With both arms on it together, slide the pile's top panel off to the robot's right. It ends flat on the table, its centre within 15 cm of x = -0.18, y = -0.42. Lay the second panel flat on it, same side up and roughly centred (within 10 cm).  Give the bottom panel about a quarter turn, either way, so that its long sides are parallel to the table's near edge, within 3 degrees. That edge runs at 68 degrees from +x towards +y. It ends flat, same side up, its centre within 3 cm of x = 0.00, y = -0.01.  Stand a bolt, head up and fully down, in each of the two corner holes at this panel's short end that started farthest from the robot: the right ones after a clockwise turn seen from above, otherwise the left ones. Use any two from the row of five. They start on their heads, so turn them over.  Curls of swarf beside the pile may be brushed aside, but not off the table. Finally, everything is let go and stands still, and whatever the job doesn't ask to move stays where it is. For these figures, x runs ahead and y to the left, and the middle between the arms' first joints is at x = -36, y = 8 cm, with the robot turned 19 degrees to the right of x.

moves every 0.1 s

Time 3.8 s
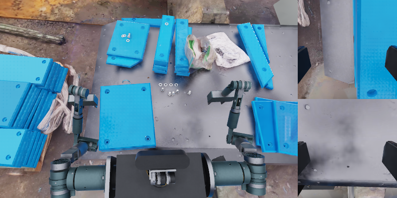C569 R616787358501600502600499503080e627771294 L406787352502600502600498502080e402772289

R498502502e499500500
R493507507501498500500e497501499 L501498503
R483513514503496501500e492503498 L501498503
R473519520504495501500e487504497 L500498502
R463524523505493501500e483505496 L500499502
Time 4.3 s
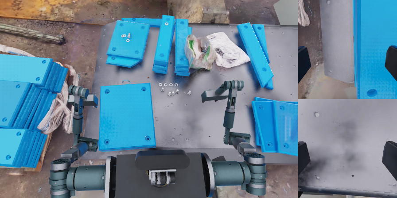C569 R606792364499600508599500510080e622772293 L406787351502600501600498502080e402772289

R452527526507491502500e479505495
R441530526508490503500e476505494
R431531525509489504500e474505494
R421530522510488504500e472504494
R413527518510487504500e471503493
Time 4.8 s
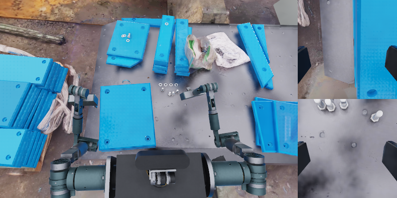C569 R569807377489596524595503530080e609774290 L406787352502600502600498502080e402772289

R406523513511486505500e470501493
R402518508513486507500e471501492
R399513500513485507500e471500491
R399508493513485507500e472499491
R401501488513486508500e473498492
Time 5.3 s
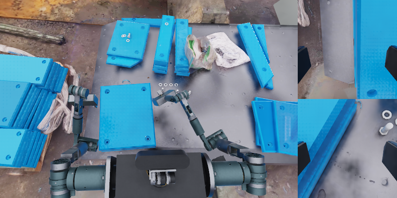C569 R516812378467585542583505555080e594774286 L406787352502600502600498502080e402772289

R407496482512487508500e476497492
R415493478512488508500e478497493
R425491476511489508500e481497493
R437490477509490507500e484497494
R450490480507492505500e486497496
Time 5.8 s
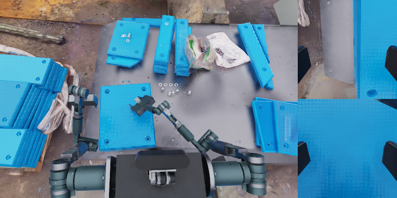C569 R476806367446569548569504572080e583772282 L406787352502600502600498502080e402772289

R464493484505494504500e490497497
R480497490503497502500e495499498
R495501497e499500500
R501502500
R502503501
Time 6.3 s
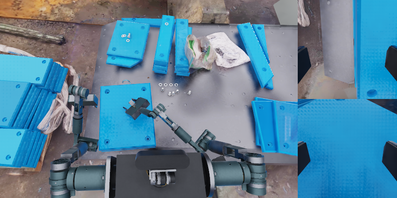C569 R468804362442566548566503575080e581772281 L406787352502600502600498502080e402772289

R502503501
R503503501
R503503501
R502503502
R502503501
R502503501
R502503501
R503503501
R502503501
R502503502
R502503501
R502503501
R503503501
R503503501 L502501503e501499501
R502503501 L509504512501501499500e503498505
R502503501 L517507523e506496509
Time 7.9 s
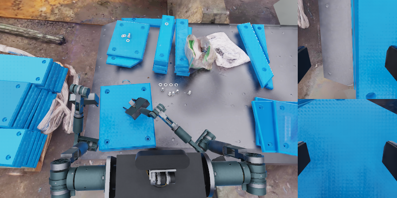C569 R468804362442566548566503575080e581772281 L409788356502600503600498502080e403771290

R502503501 L526511533502501498500e510493514
R502503501 L535514541503502497500e512491516
R502502501 L541517546503503497500e515489519
R502502501 L547518549504503497500e517486522
R501501501 L551519550504503497500e518484523
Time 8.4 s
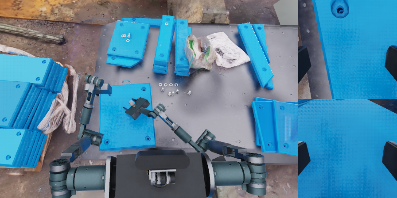C569 R468805363442566548566503575080e581772281 L429797380508599509600493497080e410766300

L553519549504503498500e519481524
L554519547505503499500e520480524
L552519543506503499500e520479522
L549518539505503500500e520478521
L544516535505503500500e520477520
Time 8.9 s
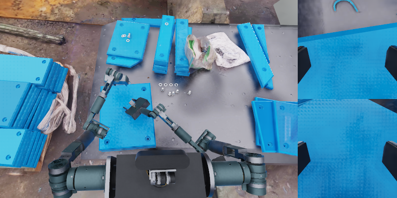C569 R468805363442566548566503575080e581772281 L455808404510598519599491491080e419755312

L538513531506502501500e518478517
L531513525505502501500e515480514
L525510521505502501500e514482512
L518507517504501501500e511485509
L513505512503501501500e509488507
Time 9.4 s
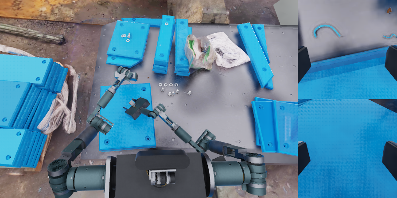C569 R468805363442566548566503575080e581772281 L469814416510596527599493488080e426746318

L507503507e505493504
L502501502e502498501
hold
hold
hold
hold
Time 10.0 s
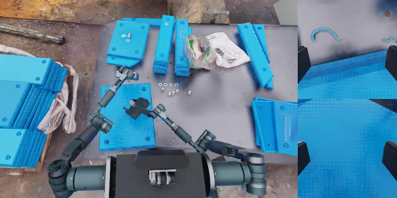C569 R468805363442566548566503575080e581772281 L470814417509596528599494487080e428744319

R500504500500500500460 L500503500500500500460
R501507501500500500460 L500506500500500500460
R501508500500500500460 L499508500500499500460
R500508500500500500460e510498512 L499508500500499500461e492497503
R500509501500500500475e511497515 L499508500500500500475e491496505
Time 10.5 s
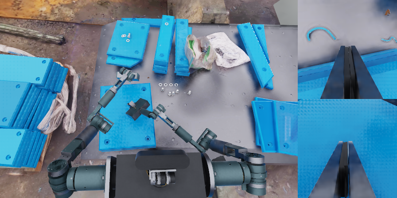C569 R468809363442566548566503575000e583772283 L471817417510595528599493488000e427744320

R502508503 L497507501
R502508501 L498507500
R501508500 L499507500
R500507500e506498508 L499509500
R500506500e506497510 L500512499e496496504
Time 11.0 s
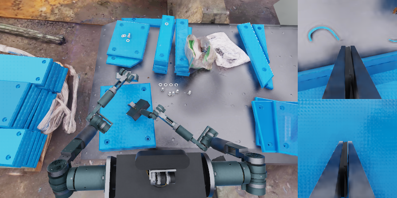C569 R468813363442566548566503575000e585771286 L470822417510595528599493488000e426744320

R501506501 L500513499e496495504
R500507500 L498513500
R500507500 L499514500
R500505500e504498507 L500510499
R500503500e505497509 L500504497
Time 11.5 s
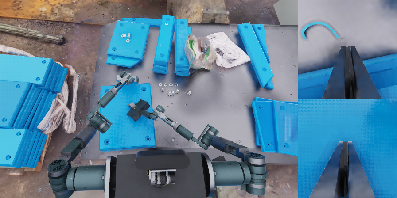C569 R468816363442566548566503575000e586770288 L469828417509595528599494488000e425743321

R501502500 L500501495
R500502500 L500500495e490501501
R500503500 L500500495e489500502
R500502500 L498500496
Re504497507 L499500496
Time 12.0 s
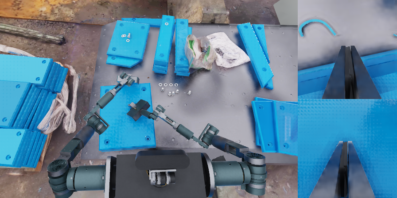C569 R468817363442566549566503575000e587770289 L470827415510595529599494488000e422744320

Re504497508 L500501497
R501501500 L500501497
L500501496
L500501495e493499502
R500501500 L500501495e493498502
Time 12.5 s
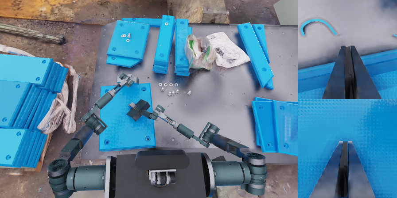C569 R468817363442565549566503575000e588769291 L470826415510595530599493489000e419745320

Re503497507 L498501495
R500501499e504497507 L499501494499500501500
R500500497 L500501494
R500500496 L501501494498501501500
R501501496 L500501494
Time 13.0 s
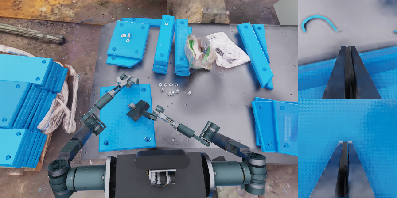C569 R468816362442565549566503575000e589769292 L470826413508595529599495488000e418745320

R501501496 L501500494498500501500
R500501496 L501501494
R500501496 L501501494498501500500
R500500496e504498504 L501501494
R500500496e505498505 L501500494498501501500
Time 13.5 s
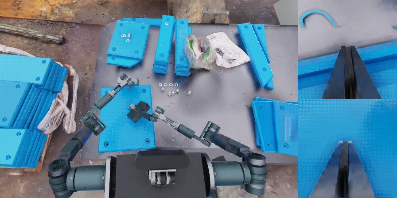C569 R468816360442565549566503575000e590769292 L470826411508596527599495488000e418746320

R501501496 L501501494497500501500
R501501495 L501501494
R501500495 L502500493498501500500
R500500495 L502500493
R500500495 L501500493498501501500
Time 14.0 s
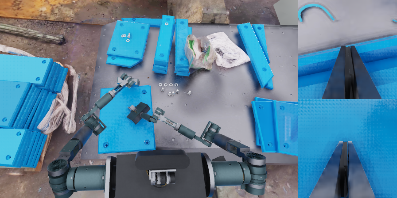C569 R468816358442565549566503575000e591770292 L470825408507597524599496487000e418745320

R501500495 L501500493497500501500
R501501495 L501500493
R500501495e503499503 L501500493498501500500
R500500495e504499504 L501500493497501500500
R501500495 L502500493
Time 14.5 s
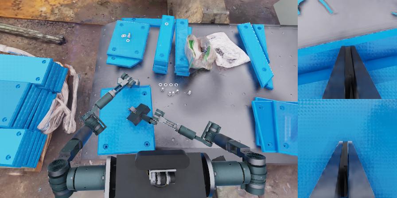C569 R469816355442565549566503575000e592770292 L471825405507598520599496487000e419745320

R501500495 L502500493498501501500
R500500495 L501500493
R500500495 L502500493498501501500
R500500494 L501500493
R501501494 L502499493497500500500
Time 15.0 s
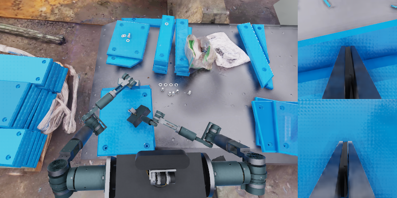C569 R469816353442565549566503575000e593771291 L472824402506598517599497486000e419745320

R501501495 L502500493
R500500495 L502500494498501501500
R500500495e503499503 L501500493
R500500495e503499503 L501499493498501500500
R501500497 L501501497
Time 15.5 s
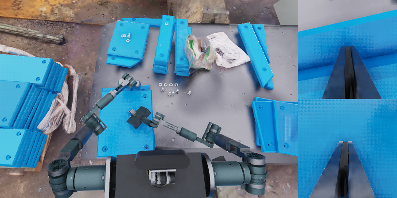C569 R469816350442565549566503575000e594771291 L472824400505599514599497486000e420745320

R500499499 L500501502
R500498500 L500500505
R500497500 L500501506
R500497500 L500501508
R500496500 L501500509
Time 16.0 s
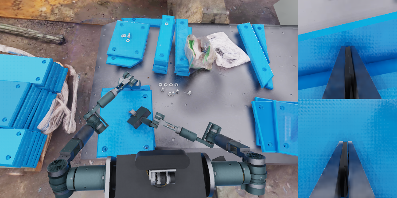C569 R469815350442566549566503575000e594771291 L472825402505599512599497485000e422743322

R500496500 L501494505
R500496500 L500490502
R500497500 L500492501
R500496500e502497507 L500493500
R500496500e502496507 L500492500e496494504
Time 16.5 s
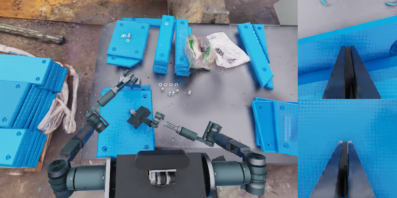C569 R469814350442566549566503575000e594770292 L473821402506599512599496485000e423741323

R500496501 L500492501e496494504
R500497501 L499492502
R500497500 L500494501
R500498500 L500494500
R500498500 L499495500
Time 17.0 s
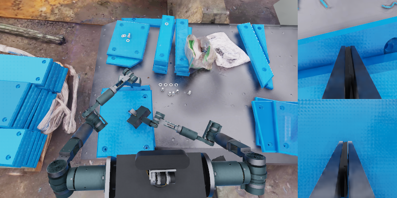C569 R469812350442566549566503575000e595770293 L473818403506599512599496485000e421739324

R500498500 L499495501
R500498500 L500496500
R500498500 L500496500
R500498500 L500497500
L500497501
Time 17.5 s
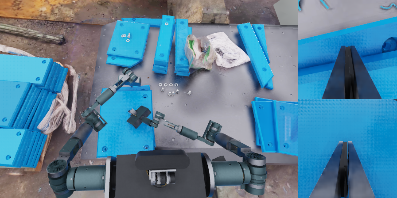C569 R469811350442566549566503575000e595769293 L473816403506599512599496485000e421739324

R500499500e501497506 L500497500
R500499500e502497506 L500497500
R500498501 L500498500
L500498500
L500498500
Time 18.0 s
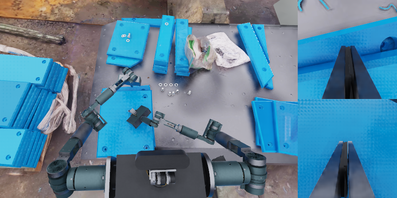C569 R469811350442566549566503575000e595769295 L473814403506599512599496485000e420739324

R500499500 L500498501
L500497501
L500497500
R500499500 L500498500
R500498500 L500498500
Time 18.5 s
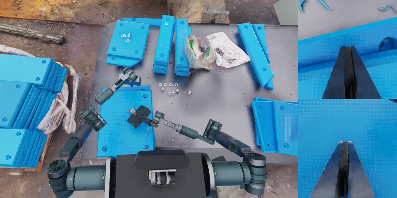C569 R469810350442566549566503575000e595769295 L473813403506599512599496485000e420738324

L500498500
hold
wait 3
L500500498e500501499
L501501491498501498500e498507496
L501503483496502496500e495516491
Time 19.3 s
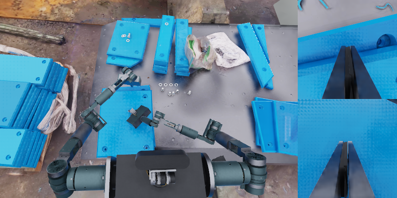C569 R469810350442566549566503575000e595769295 L474812401508599511599494484000e419741323

L498504476494502495500e492523486
L493504471494502494500e489529481
L486502469494501493500e486535475
L476501467494500492500e485538469
L466500466495499492500e484539464
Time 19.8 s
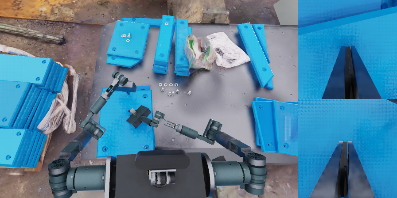C569 R469810350442566549566503575000e595769295 L466812385520598500597480483000e413756310

L454500464496497494500e483538460
L444500461497495496500e483535457
L436500459497494497500e484532455
L432500456497494499500e485527455
L433499454498493501500e487523456
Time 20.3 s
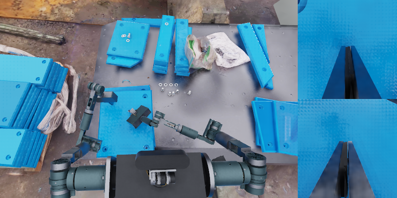C569 R469810350442566549566503575000e595769295 L435811363525597497597475492000e406773288

L437499454498493502500e488519458
L443498456498494503500e490514463
L453497461499495503500e492510469
L466497470499496502500e494507476
L480499482499497501500e496504486
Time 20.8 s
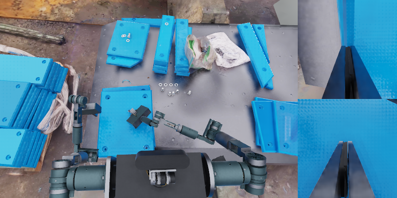C569 R469810350442566549566503575000e595769295 L411810343521598496598479502000e402779272

L493500494e499501495
hold
hold
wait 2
R500501502 L500504499
R499501503 L500507499
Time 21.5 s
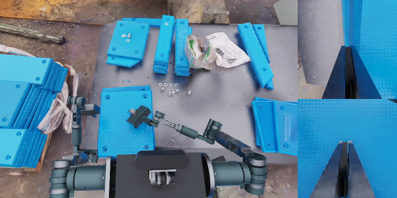C569 R470810350442566548566503575000e595768295 L410810342521598497598479503000e401780270

R499501503 L501508499
R499501503 L501509499
R500501503 L500509499
R500501504 L500509499
R499501504 L500509499e507502497
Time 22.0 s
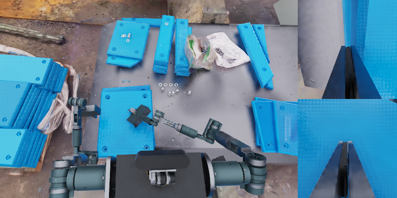C569 R469811352443566548566503575000e595768296 L410815342521598497598480503000e401780268

R499501503 L501509499e508502497
R499500503 L502509500
R500501504 L501509499
R500501504 L500509499
R499501503e500496506 L500509499
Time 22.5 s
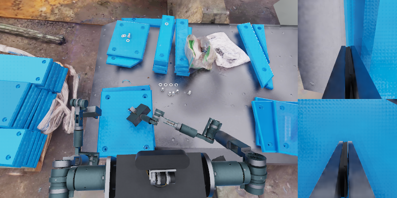C569 R469812354443566549566503575000e594767296 L410820342521598496598479503000e403781266

R499502502e501496506 L500508499
R500504501 L500508499
R500505500 L500507500e506501498
R500503499 L500506499e507501499
R500503500 L501505500
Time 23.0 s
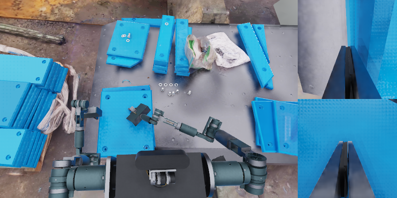C569 R469813354442566549566503575000e594766298 L410823342521598496598479503000e405781265

R500504500 L501505500
R500503500 L500505499
R500503500 L500505499
R500503500 L500504500
R500502499 L500503500
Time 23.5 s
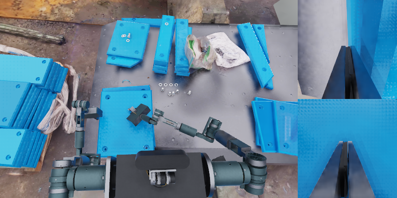C569 R469814354442566549566503575000e594767297 L410826341521598496598479503000e405782264

hold
R500501500 L501501500
R500502500 L502500500e508501501
L503499500e509501501
L503499500
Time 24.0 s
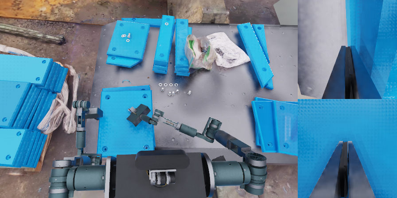C569 R469815354442566549566503575000e594767297 L411826341521598496598479503000e407782264

R500501500 L502500500
Re501497504 L502500500
R500501500e501497505 L502499500
R500501501 L502499500
L502499500
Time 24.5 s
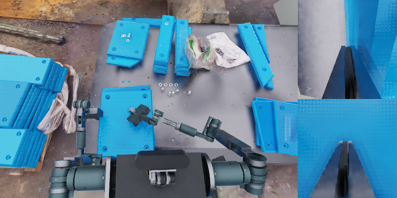C569 R469816354442566549566503575000e594766298 L412826341521598496598479503000e407782264

L503500500
R500501500 L503500500
L502499500
L502499500
L502499501
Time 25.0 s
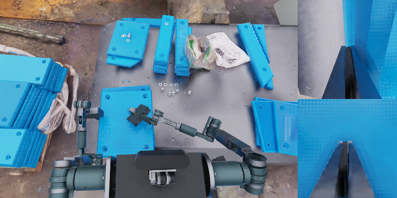C569 R469816354442566549566503575000e594766298 L412826341520598496598480503000e408782264

hold
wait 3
R500501500 L502500500
L503500500
R501501500 L504500500
R503501500 L505500500
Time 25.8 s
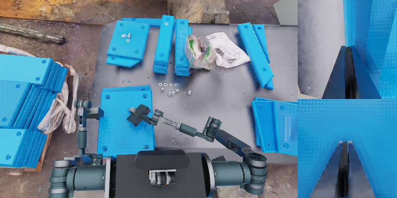C569 R469816354442566549566503575000e594766298 L412826341519598496598481504000e408782264

R504501500 L505499500
R504501500 L505499501
R504501500 L505500501
R504501500 L506500501
R506500500 L507500501500501500500
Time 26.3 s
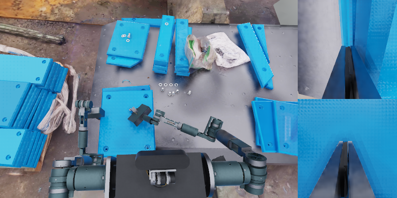C569 R471816355442565549566503575000e597767298 L414825341519598496598481503000e409782265

R508500499 L509500501
R508501499 L509499501
R508501500 L509499501
R508500500 L509500501500501500500
R508500500 L509500502
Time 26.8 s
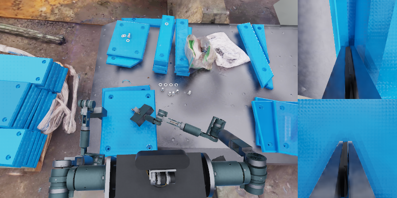C569 R475816354442565549566503575000e601767298 L418825342519598496598482503000e411782265

R508500500 L509500502500502499500
R508501500 L509500501e496500501
R508501500 L509499501e496500501
R508500500 L508500501
R508500500 L508500501
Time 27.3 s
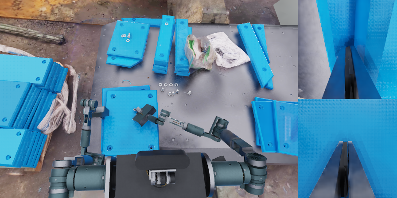C569 R479816355442565549566503575000e605768299 L422825343519598496598481501000e411782266

R508501500 L509500501
R508501500 L509499502500502500500
R508501500 L509499502
R508501500 L509499501
R508500500 L509500501e496500501
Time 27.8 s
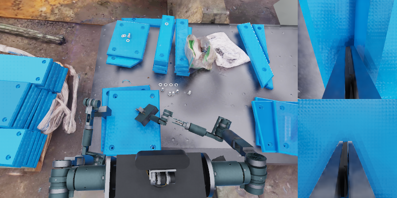C569 R483816355442565549566503575000e609768299 L426825344519598495598481500000e412782267

R508500500 L509500501e494500501
R508500500 L508500501500502499500
R508500500 L509500501
R508501500 L509499501
R508501500 L509499502
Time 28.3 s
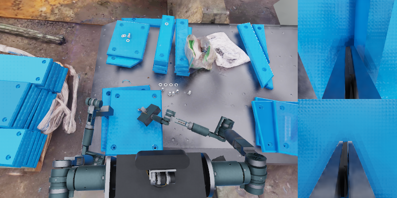C569 R487816355442565549566503575000e613768299 L429825344519598495598481500000e411782268

R508500500 L509500502
R508500500 L509500501501502500500
R508501500 L509499501e495499502
R508501499 L509499501e494499504
R509500500 L508500501
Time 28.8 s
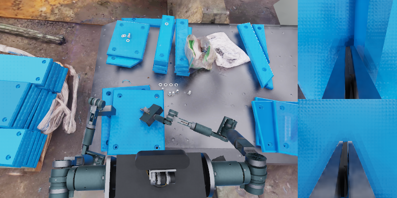C569 R491816355442565549566503575000e617767299 L433825345519598495598481498000e411781269

R509500500 L509500501500502499500
R508501500 L509499502
R508501500 L509499502
R508500499 L509500501500502500500
R508500499 L509500501e495499504
